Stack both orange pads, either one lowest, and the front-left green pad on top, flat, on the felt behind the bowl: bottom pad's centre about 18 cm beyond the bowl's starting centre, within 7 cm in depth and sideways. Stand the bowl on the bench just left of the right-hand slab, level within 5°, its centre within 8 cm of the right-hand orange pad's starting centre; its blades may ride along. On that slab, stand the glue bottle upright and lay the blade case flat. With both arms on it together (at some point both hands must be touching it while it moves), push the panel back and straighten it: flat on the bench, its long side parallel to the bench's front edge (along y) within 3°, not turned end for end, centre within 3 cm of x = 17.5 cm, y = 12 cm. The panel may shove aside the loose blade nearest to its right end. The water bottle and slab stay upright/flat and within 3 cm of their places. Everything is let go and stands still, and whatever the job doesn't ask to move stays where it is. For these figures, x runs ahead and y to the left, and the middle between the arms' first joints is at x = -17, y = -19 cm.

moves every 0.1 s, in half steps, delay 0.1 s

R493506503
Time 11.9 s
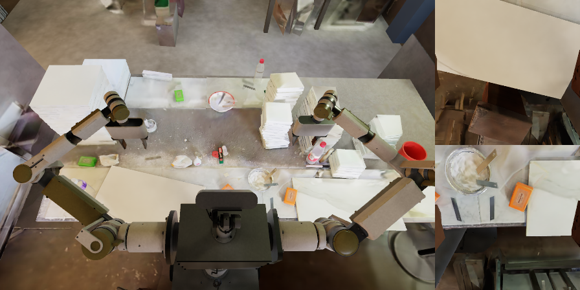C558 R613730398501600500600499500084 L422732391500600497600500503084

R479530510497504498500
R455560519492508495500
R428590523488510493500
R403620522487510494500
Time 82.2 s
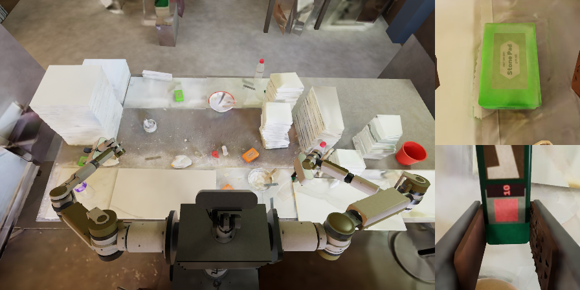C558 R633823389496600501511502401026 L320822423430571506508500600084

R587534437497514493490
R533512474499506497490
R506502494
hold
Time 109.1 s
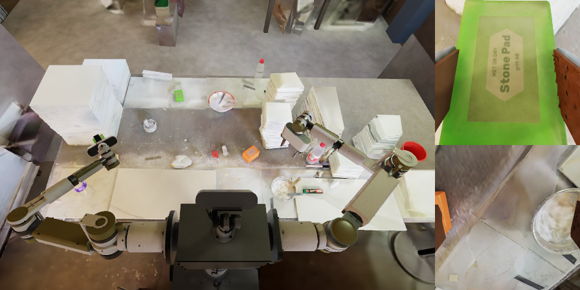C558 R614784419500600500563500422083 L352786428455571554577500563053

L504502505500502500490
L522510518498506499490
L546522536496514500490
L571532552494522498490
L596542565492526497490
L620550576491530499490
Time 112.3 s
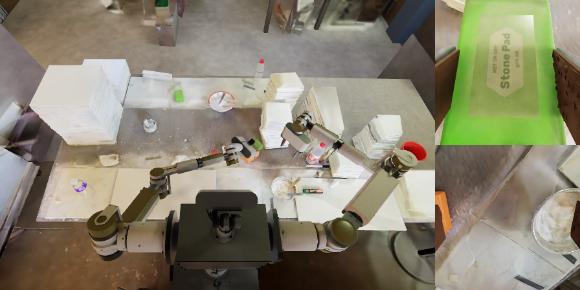C558 R614784419500600500563500422083 L572810440556570544562500422053

L499518497
L501520498
L500520500
L498520499
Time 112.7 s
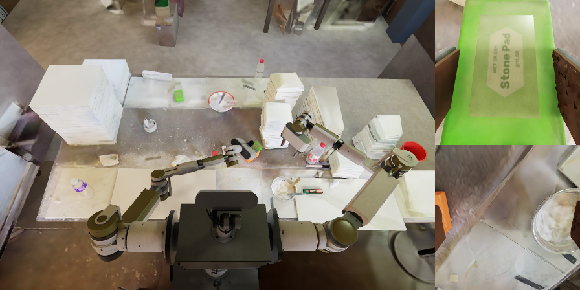C558 R614784419500600500563500422083 L572814440555571544562500422053

L499518497
L501520498
L501520498
L498518499
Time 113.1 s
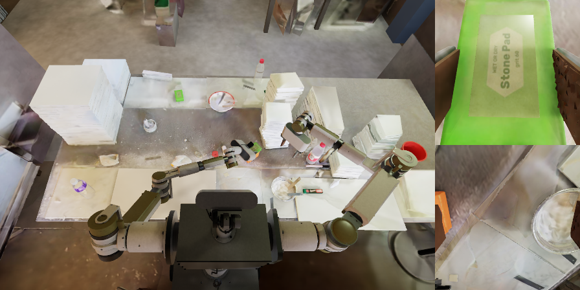C558 R614784419500600500563500422083 L572818440555571544562500422053

L498514499
L501512498
L501508498
L500504500
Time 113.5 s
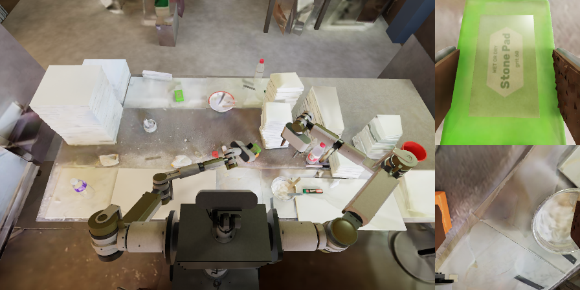C558 R614784419500600500563500422083 L572821440555571544562500422053

L500502500500500500532
L500500500500500500532
L501500498498500499521
hold
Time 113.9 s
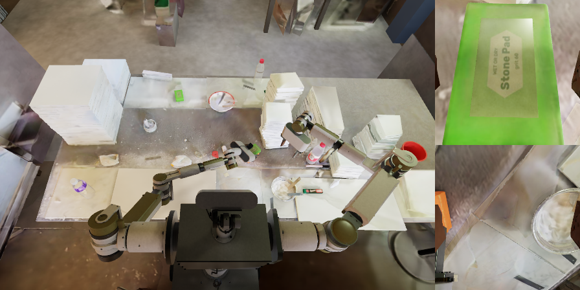C558 R614784419500600500563500422083 L572822440555571544562500422084

hold
hold
L500480500
L500462500
L493434489
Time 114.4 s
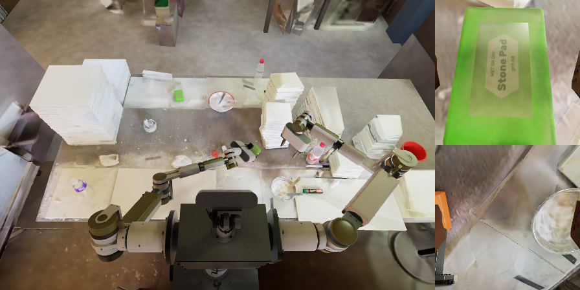C558 R614784419500600500563500422083 L572819440556571544562500421084

L483414478
L474410470
L470412462
L472424466
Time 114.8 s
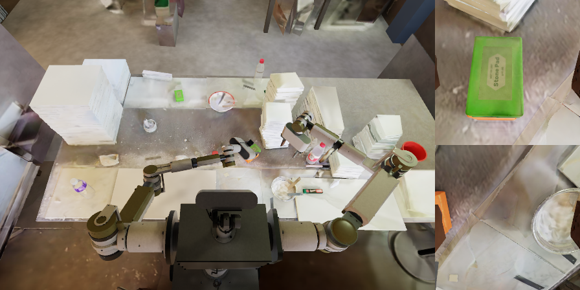C558 R614784419500600500563500422083 L568802433556571543562500422084

L479432470
L488462485
L497490498
hold
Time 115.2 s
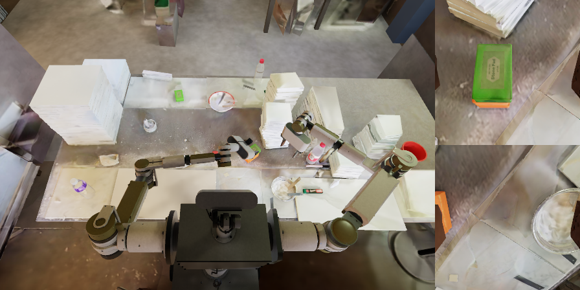C558 R614784419500600500563500422083 L565790428556570544561500421084

hold
hold
hold
hold
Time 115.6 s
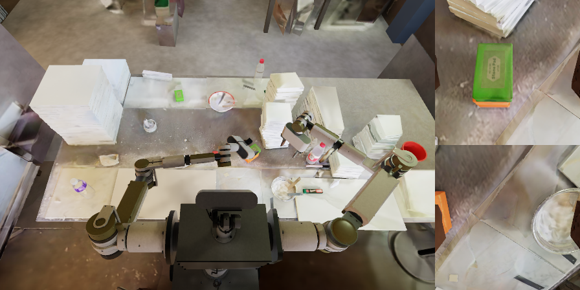C558 R614784419500600500563500422083 L565790428556570544561500421084

hold
hold
hold
hold
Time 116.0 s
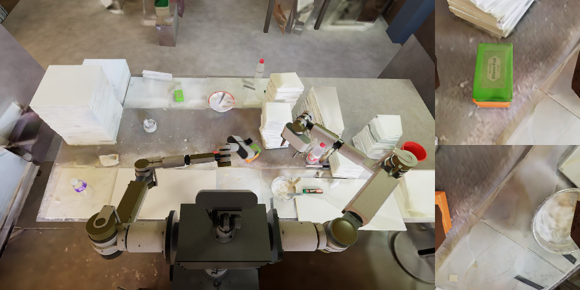C558 R614784419500600500563500422083 L565790428556570544561500421084

hold
hold
hold
hold
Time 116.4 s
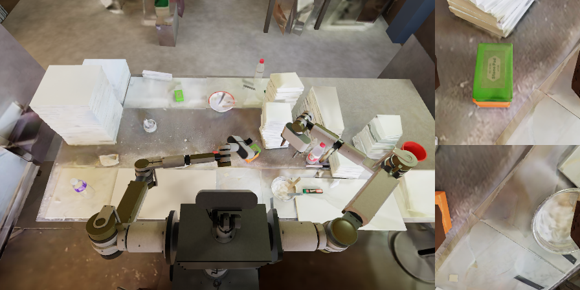C558 R614784419500600500563500422083 L565790428556570544561500421084

done
